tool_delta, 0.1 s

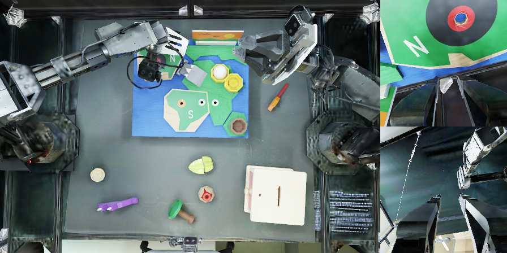R 86 483 175, -96 -16 23, -22 93 -28, 22. L -79 757 304, 10 94 32, -95 -1 33, 20. Camera 861, -2 100 5, 100 2 0

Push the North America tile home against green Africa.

R500500500500500500499 L499500501501499499499
